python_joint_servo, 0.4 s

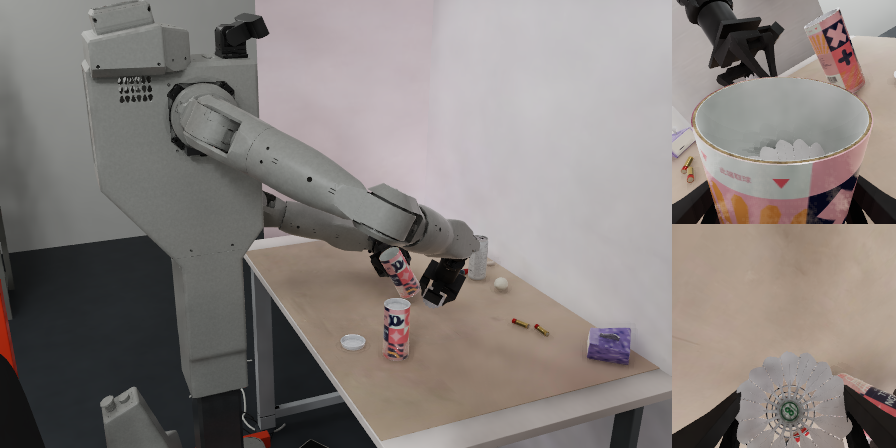R joints -63 -53 93 82 114 48 -32, 569 -223 108, -6 45 -89, -67 64 37, 58. L joints 23 15 -30 -56 16 -46 78, 564 -16 110, -14 -99 -5, -86 15 -48, 67. Camera -334 -1689 941, 36 87 -34, 92 -39 0
right.servo_j([-1.098, -0.921, 1.615, 1.432, 1.992, 0.830, -0.558])
right.gripper.move(0.058)
left.servo_j([0.404, 0.267, -0.520, -0.981, 0.278, -0.809, 1.359])
left.gripper.move(0.067)

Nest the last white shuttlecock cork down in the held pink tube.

right.servo_j([-1.016, -0.994, 1.531, 1.591, 1.472, 0.885, -0.023])
right.gripper.move(0.056)
left.gripper.move(0.061)
